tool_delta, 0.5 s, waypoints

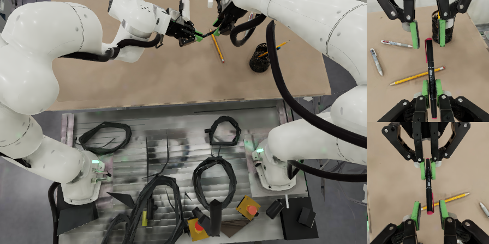R 123 794 594, -42 91 -2, -3 0 100, 28. L 58 841 591, 83 56 2, 3 0 -100, 9. Camera 971, 0 96 28, 100 0 0

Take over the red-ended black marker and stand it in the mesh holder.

R501499514500500500472 L500500500500500500491
